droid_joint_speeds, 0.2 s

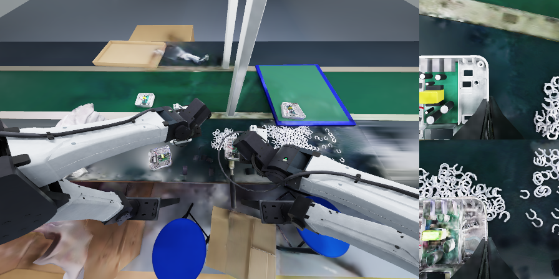R joints 49 74 42 -38 27 47, 231 -161 96, 54 -6 -84, -7 -100 2, 2. L joints -44 100 68 -39 -23 -53, 320 95 93, 48 8 -87, 22 -97 4, 2. Camera 57 -5 562, 42 2 -91, 2 -100 -1

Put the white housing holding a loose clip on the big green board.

[-1.30, -0.28, -0.15, 0.25, -0.61, -1.19, 1.00, -0.62, 0.48, 0.58, -0.60, -0.17, -1.04, 1.00]
